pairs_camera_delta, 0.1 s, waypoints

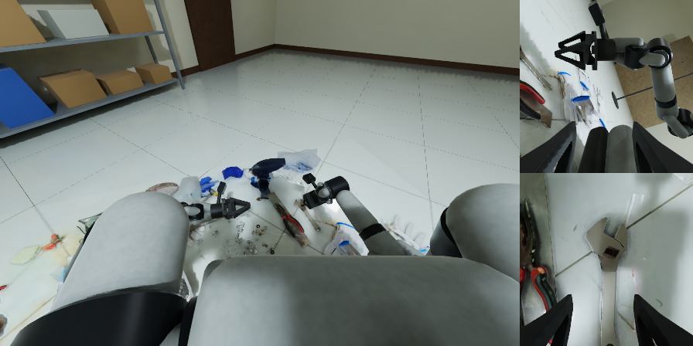R 234 134 777, -15 37 91, 92 -29 28, 48. L -49 128 639, 98 -14 12, 6 -38 -92, 44. Base. Camera 759, 0 -70 -71

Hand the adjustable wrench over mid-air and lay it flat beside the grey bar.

done
